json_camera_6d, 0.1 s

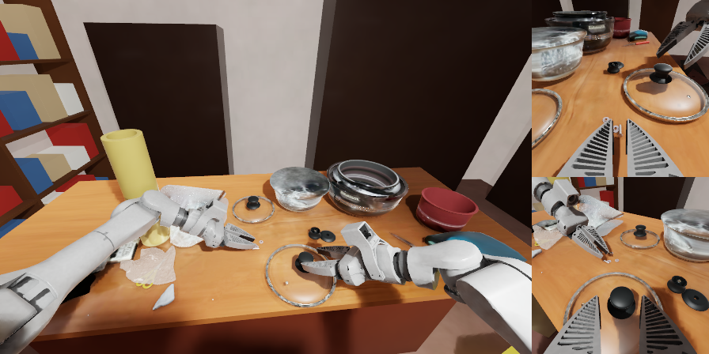R 141 239 627, -56 25 79, 71 -35 62, 68. L -51 225 740, 80 42 43, 19 50 -85, 21. Base. Camera 609, 1 -86 -51
{"right": {"position": [0.141, 0.239, 0.627], "rotation": [-0.425, -0.905, -0.019, 0.708, -0.346, 0.616], "gripper": 0.068}, "left": {"position": [-0.051, 0.225, 0.740], "rotation": [0.569, -0.757, -0.320, 0.187, 0.498, -0.847], "gripper": 0.021}, "base": [0.000, 0.000, 0.000]}

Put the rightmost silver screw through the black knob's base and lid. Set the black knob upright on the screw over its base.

{"right": {"position": [0.140, 0.239, 0.628], "rotation": [-0.425, -0.905, -0.019, 0.708, -0.346, 0.616], "gripper": 0.068}, "left": {"position": [-0.048, 0.230, 0.740], "rotation": [0.572, -0.755, -0.320, 0.179, 0.496, -0.850], "gripper": 0.021}, "base": [0.000, 0.000, 0.000]}
